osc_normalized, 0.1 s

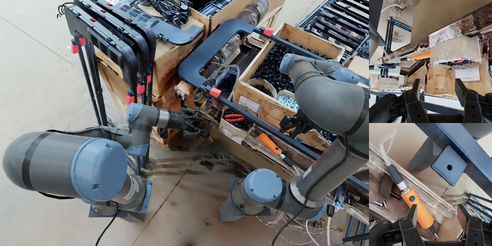R 216 -450 179, -24 35 -90, 2 93 36, 59. L 263 -100 178, 7 -87 -48, 99 11 -6, 53. Camera -190 -27 1016, 49 0 -87, -1 -100 -1

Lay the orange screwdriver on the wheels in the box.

[-0.009, 0.003, -0.071, 0.047, -0.072, 0.158, -0.36, 0.000, 0.000, 0.000, 0.000, 0.000, 0.000, -0.19]
